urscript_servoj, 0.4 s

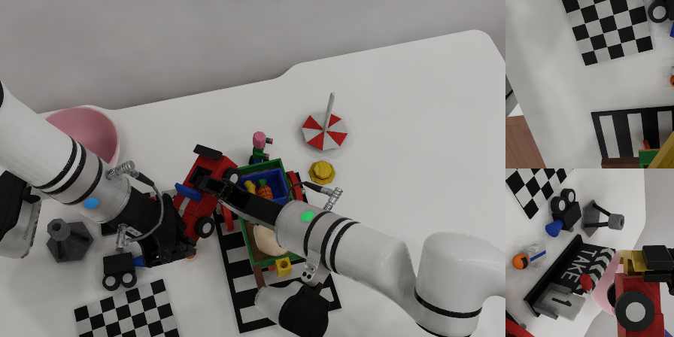R joints 25 109 -143 -98 -13 37 -53, 404 47 188, 69 55 -48, 19 50 85, 30. L joints -57 -90 115 50 -94 -88 -103, 338 96 183, -22 -46 -86, 97 -20 -14, 5. Camera 111 68 804, 45 -11 -89, -25 -97 0
servoj([0.4331, 1.9102, -2.4883, -1.7118, -0.2216, 0.6522, -0.9193]) # right
rq_move(128) # right
servoj([-1.0007, -1.5708, 2.0095, 0.8696, -1.6398, -1.5360, -1.7965]) # left
rq_move(233) # left

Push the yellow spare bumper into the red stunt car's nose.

servoj([0.4349, 1.9103, -2.4982, -1.7147, -0.2087, 0.6398, -0.9177]) # right
rq_move(255) # right
servoj([-1.0102, -1.5733, 2.0110, 0.8541, -1.6428, -1.5366, -1.7909]) # left
rq_move(255) # left
